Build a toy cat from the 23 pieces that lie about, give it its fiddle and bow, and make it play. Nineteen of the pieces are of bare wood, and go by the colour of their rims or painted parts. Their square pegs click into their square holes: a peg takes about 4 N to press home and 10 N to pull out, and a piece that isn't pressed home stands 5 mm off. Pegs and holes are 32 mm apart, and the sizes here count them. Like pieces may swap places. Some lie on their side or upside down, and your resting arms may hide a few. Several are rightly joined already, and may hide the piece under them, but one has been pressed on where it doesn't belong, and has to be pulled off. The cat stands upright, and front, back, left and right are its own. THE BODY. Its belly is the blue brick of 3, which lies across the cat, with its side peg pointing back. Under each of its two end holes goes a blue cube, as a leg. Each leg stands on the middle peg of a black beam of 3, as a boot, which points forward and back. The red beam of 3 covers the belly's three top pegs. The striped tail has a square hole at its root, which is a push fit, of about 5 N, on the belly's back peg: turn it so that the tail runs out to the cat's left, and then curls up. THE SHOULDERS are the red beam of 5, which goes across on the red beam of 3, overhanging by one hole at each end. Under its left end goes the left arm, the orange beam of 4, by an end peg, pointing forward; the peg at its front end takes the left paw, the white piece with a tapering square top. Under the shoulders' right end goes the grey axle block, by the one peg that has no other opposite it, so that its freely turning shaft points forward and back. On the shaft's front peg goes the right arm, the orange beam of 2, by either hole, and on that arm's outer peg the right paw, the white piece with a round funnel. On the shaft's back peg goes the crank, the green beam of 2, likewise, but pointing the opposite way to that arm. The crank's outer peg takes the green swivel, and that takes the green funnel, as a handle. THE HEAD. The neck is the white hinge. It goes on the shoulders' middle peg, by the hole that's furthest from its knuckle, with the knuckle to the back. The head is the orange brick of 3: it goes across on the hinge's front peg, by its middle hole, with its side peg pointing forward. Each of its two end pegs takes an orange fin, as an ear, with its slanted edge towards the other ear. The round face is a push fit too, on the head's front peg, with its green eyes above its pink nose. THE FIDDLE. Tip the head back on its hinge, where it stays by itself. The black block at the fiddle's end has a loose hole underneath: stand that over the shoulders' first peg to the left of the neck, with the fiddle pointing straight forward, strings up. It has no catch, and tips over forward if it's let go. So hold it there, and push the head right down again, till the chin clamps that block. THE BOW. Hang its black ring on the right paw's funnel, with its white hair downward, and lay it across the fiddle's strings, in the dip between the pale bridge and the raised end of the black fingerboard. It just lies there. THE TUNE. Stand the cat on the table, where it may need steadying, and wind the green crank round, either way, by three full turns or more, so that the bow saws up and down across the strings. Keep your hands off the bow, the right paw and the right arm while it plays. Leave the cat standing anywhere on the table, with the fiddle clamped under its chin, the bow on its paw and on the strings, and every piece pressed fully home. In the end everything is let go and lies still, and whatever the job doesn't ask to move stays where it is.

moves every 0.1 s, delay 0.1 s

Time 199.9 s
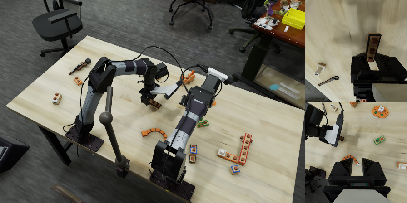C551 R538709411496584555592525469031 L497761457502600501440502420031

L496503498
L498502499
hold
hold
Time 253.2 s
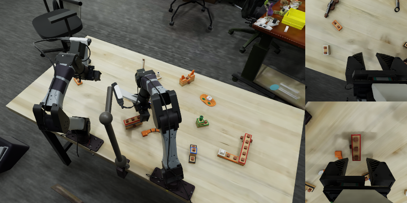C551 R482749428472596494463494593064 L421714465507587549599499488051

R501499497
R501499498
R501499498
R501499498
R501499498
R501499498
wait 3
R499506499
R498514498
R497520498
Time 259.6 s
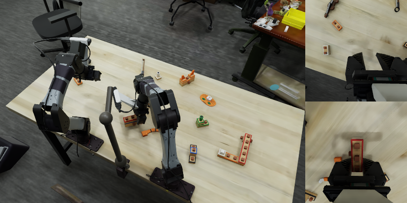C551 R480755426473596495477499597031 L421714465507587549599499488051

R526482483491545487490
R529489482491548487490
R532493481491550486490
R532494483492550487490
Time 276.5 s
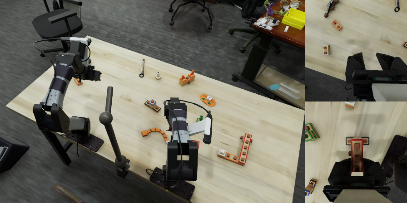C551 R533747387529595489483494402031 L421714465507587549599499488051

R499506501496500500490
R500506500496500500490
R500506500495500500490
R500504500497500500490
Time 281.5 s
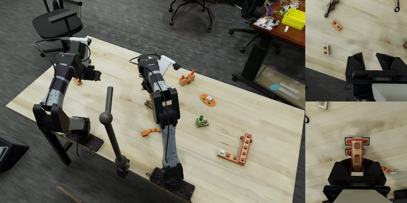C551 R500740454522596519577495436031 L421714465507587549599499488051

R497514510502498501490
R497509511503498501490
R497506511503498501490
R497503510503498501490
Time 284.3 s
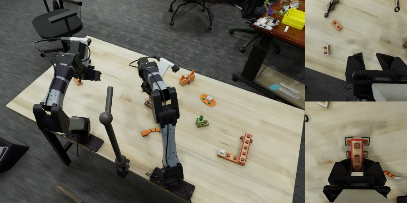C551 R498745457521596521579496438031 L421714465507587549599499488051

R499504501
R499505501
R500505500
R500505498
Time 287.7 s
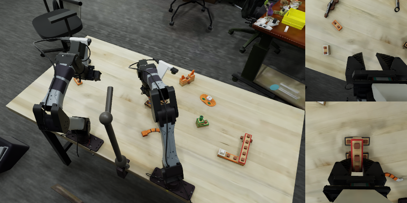C551 R498750457522596518579494438031 L421714465507587549599499488051

R502533478487500500490
R501537474485500500490
R502543470482500500490
R502542470483500500490
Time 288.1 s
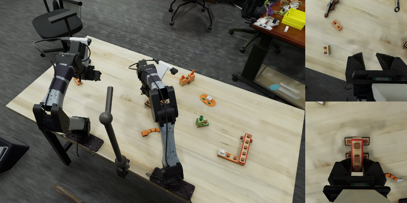C551 R498751457523595519578493438031 L421714465507587549599499488051

R502542470483500501490
R501542470482500501490
R501541471482500501490
R501541471482500501490
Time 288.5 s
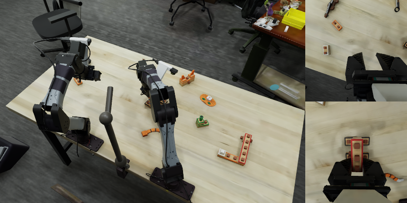C551 R498751457523595519578493438031 L421714465507587549599499488051

R501541471482500501490
R501541471482500501490
R501541470482500501490
R501541470482500501490
R501541470482500501490
R500528480488500501490
R500515490493500501490
R500507496497500501490
R501499502500500501490
R501499502500500501521
R501500501500500501521
R501500500500500501519
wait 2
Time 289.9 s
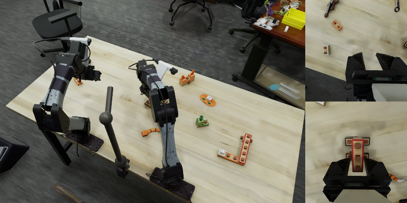C551 R498750458523595520578494438050 L421714465507587549599499488051

R502501498
R501491497
R499482495
R497461492498500500500
R496443491498499499500
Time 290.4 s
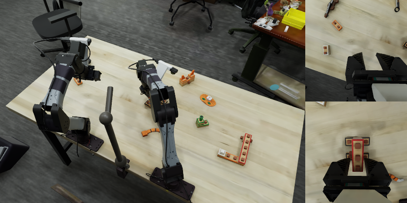C551 R498749458523595519578494438050 L421714465507587549599499488051

R515448472496505495500
R537468449491510490500
R559489430487516487500
R569489430490520487500
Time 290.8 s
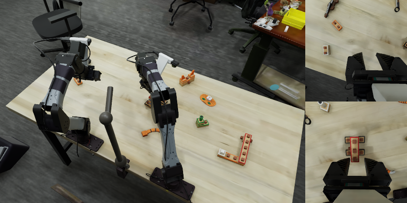C551 R502737451529594515575487435051 L421714465507587549599499488051

R578487435494523486500
R579487441497525485500
R576487446500525484506
R575487448502525483506
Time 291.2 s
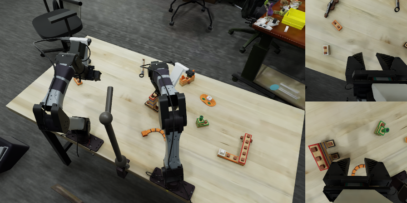C551 R523736434542591501557475422052 L421714465507587549599499488051

R575488449504526482506
R575488450506527482500
R573490450509528481505
R571493450511528480500
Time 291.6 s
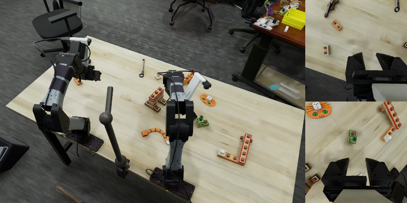C551 R546737419554583488529468410059 L421714465507587549599499488051

R566498446514529480505
R562502445517529480500
R552506445520528481500
R545509449522527482500
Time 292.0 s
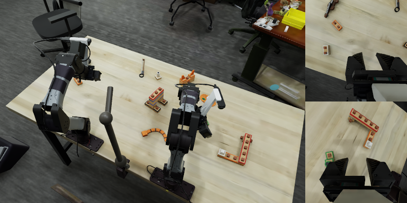C551 R566741399562575476494474404064 L421714465507587549599499488051

R537509459522524484500
R533509468522521485500
R527508481519516487500
R523508489516513489500
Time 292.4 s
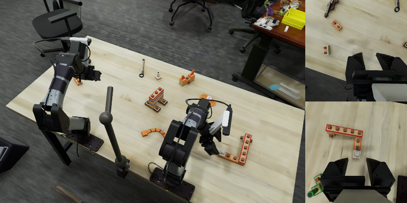C551 R577747384564571472467493406064 L421714465507587549599499488051

R519506497512508491500
R516506500509506493500
R512504501506503495500
R510503501504502496500
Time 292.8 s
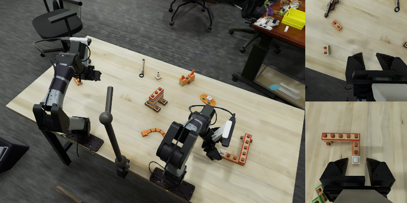C551 R582751382567570474459506409064 L421714465507587549599499488051

R507502500502501498500
R504501498
R503500498
R501500497
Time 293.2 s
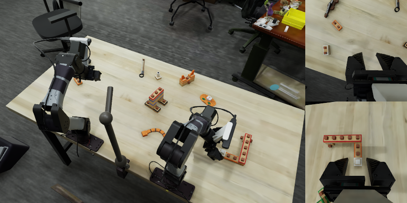C551 R583752383568569475458509410064 L421714465507587549599499488051

R501500497
R500500496
R500500496
R500500496
R500500496
R500500496
R500500496
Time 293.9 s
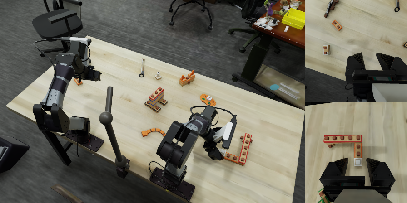C551 R583752382568569475458509410064 L421714465507587549599499488051

R500500498
hold
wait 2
R504505499
R509511498
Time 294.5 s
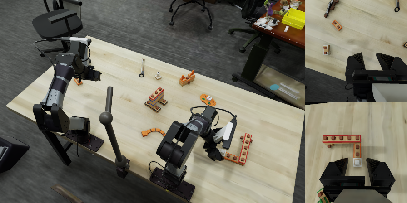C551 R584752382568569474458508410064 L421714465507587549599499488051

R512516498
R513518501500500499500
R512517505
R512515506
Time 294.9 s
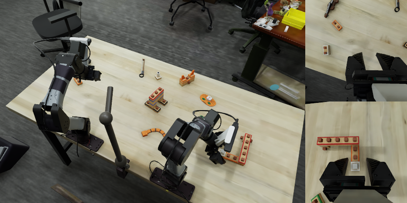C551 R587758379567569472456505410064 L421714465507587549599499488051

R511513505503498499500
R510511506503498499500
R508510507503498499500
R507509507503498500500
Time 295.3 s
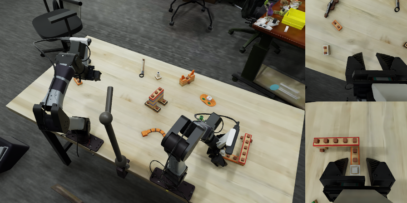C551 R589761379568568472456506410064 L421714465507587549599499488051

R505507506
R503504506
R501503506
R500503505
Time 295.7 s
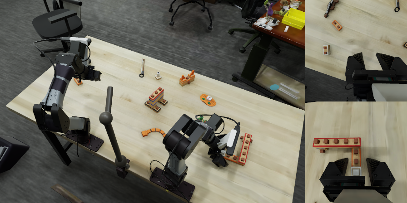C551 R591762379569567473457507410064 L421714465507587549599499488051

R500503505
R500504505
R500504504
R500503504
R500503504
R500503504
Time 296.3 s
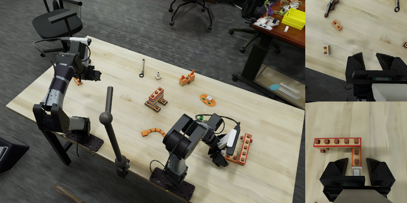C551 R591762379569568473457507410064 L421714465507587549599499488051

R499503504
R499503504
R499503504
R499503504
R499503504
R500503504
R500502503
R500501502
hold
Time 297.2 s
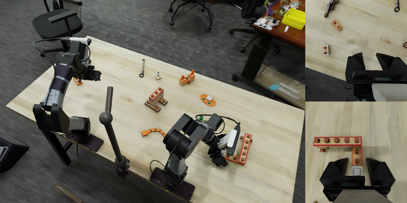C551 R590763380568568474458507410064 L421714465507587549599499488051

hold
R500500501500500500460
R500500501500500500460
R501500501500500500460
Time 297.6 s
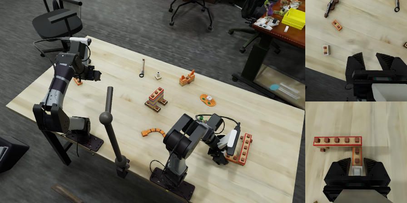C551 R590763380568569474458508410038 L421714465507587549599499488051

R501500500500501500470
R500500501500501500470
R500500501500500500470
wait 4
R501489500
R501479500
R497462505497493506490
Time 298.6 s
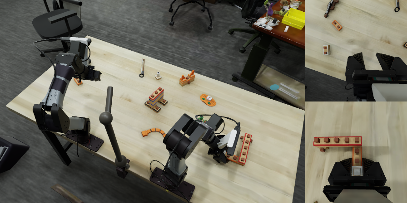C551 R590763380567569474458506409031 L421714465507587549599499488051

R495448510495487511490
R489438521491477516490
R480438524486470520490
R469445526483464523490
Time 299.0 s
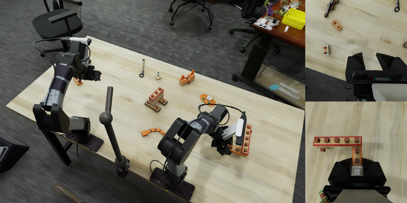C551 R590745387563575482473500404031 L421714465507587549599499488051

R461450526481460525490
R457456527483458525490
R457463528484457524490
R456473528486456524490
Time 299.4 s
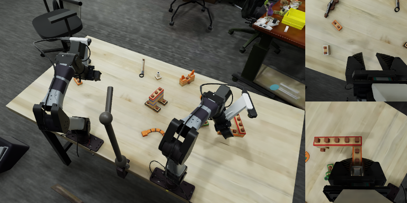C551 R583730396553584493508487401031 L421714465507587549599499488051

R455479530489455523490
R455482532493454522490
R455484534496453521490
R455486536500452519490
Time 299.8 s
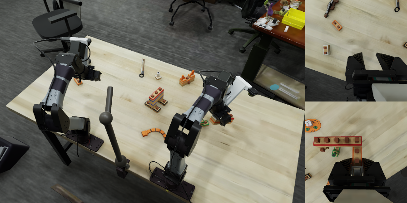C551 R571722407532595504555485418031 L421714465507587549599499488051

R455488538503452518490
R454490539507452517490
R455491541510452517490
R455491543513452516490
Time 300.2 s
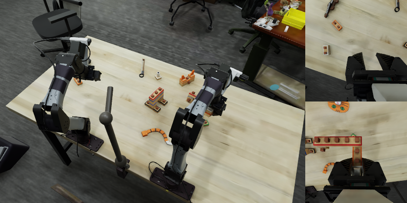C551 R563720416515598515583496445031 L421714465507587549599499488051

R454491544516451515490
R452489546520451513490
R451487546523452512490
R451485550526453511490
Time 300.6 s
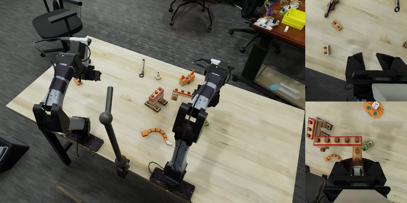C551 R553721426492596526598512486031 L421714465507587549599499488051

R452483553529454510490
R451483555531455508490
R449481556533455507490
R448480557534458506490
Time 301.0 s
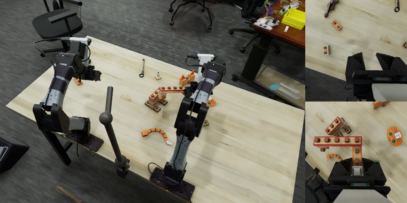C551 R542723440469587537592517536031 L421714465507587549599499488051

R447479558535460504490
R452483553532465503490
R456486548530469503490
R469494536523479504490
